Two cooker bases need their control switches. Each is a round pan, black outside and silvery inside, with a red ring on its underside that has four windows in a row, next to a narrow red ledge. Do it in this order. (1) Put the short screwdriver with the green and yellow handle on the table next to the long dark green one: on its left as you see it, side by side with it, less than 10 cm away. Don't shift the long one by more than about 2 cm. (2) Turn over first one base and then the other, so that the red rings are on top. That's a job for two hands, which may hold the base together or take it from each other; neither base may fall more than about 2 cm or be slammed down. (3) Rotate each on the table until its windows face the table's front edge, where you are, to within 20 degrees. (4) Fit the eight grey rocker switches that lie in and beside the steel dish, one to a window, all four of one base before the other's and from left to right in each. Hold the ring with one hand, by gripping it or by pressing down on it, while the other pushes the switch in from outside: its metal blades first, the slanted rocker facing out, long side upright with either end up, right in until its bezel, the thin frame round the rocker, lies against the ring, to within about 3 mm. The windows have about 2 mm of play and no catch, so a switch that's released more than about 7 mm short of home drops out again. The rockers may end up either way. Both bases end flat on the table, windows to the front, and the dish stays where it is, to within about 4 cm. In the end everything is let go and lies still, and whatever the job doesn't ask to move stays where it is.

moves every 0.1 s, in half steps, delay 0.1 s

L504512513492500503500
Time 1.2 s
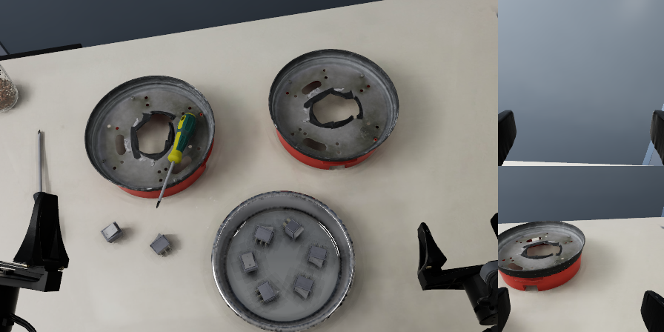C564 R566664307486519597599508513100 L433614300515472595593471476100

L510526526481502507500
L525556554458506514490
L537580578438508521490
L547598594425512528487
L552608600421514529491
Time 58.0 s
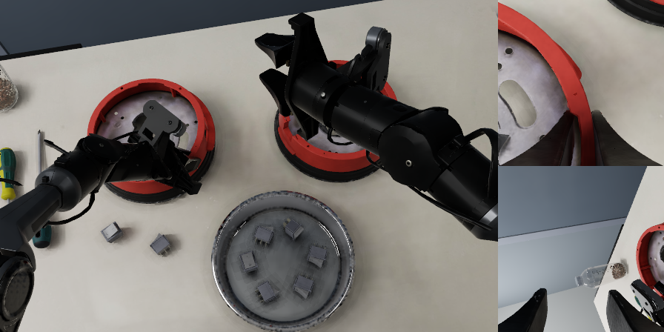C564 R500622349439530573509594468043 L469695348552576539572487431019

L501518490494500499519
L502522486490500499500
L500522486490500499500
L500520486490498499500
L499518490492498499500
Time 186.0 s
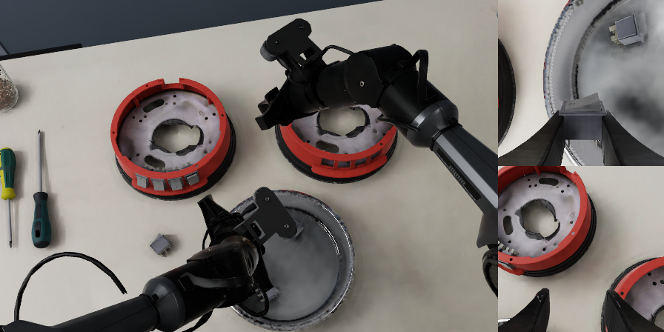C564 R501662349443578528567523571040 L491688311514585550546539421026

R480502333475464531500 L474448484542578528490
R480502333475466533500 L472448486542576528490
R478502333477468535500 L470448484542576528490
R476500333477468535500 L468448481544574529490
R467506362484474530500 L466446483546572531490
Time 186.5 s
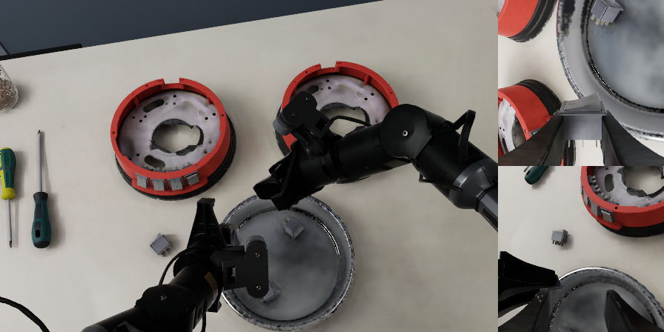C564 R498662315424565501542549576040 L485680306529574561490566425026

R459512389486480524500 L464444485548568531490
R460516428492488515500 L482444487543556526490
R467516463497494508500 L499444490536546519490
R480510485 L513452496525526510490
R491508493 L516462500516512504490
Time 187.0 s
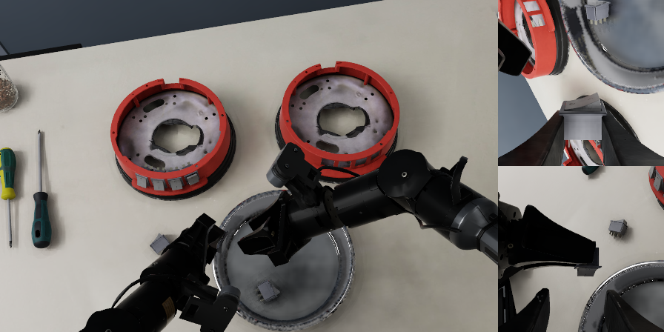C564 R491664302417556491530556577040 L482671303543564564453576455026

R497510492 L510474503508502499490
R499510490 L505476507506500499490
R499510490 L499482508
R499510490 L497484508
R499508494 L495484507503494496490
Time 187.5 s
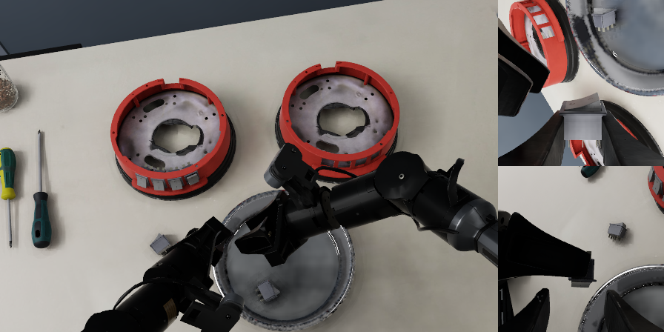C564 R491664301418556491530557577040 L484670303544563564451577459026

R499504496 L497484508503496496490
L497486506
L497490504
L495494503
L497498504
